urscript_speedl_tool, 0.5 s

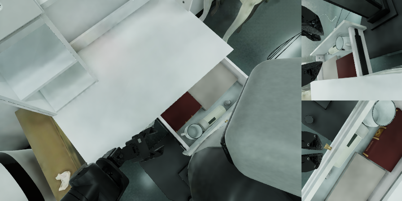R 443 871 123, -29 89 36, 29 -27 92, 6. L 37 732 26, 61 74 28, -39 -2 92, 59. Camera 865, 0 97 26, 100 0 0

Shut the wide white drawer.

speedl(in_tool([0.008, 0.079, 0.006, -0.13, 0.54, 1.01]), a=5) # right
rq_move(255) # right
speedl(in_tool([0.000, 0.000, 0.000, 0.00, 0.00, 0.00]), a=5) # left
rq_move(89) # left
